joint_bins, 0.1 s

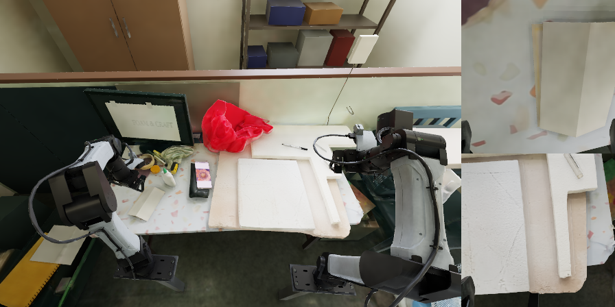R joints -12 76 97 -85 -6 -11, 269 -349 318, 46 1 -89, 0 -100 -1, 98. L joints 26 99 74 -65 0 40, 275 444 99, -1 -1 -100, -24 -97 1, 98. Camera -122 6 814, 65 3 -76, 6 -100 1

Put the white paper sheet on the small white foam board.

128 128 128 128 128 128 255 128 129 126 130 128 127 255
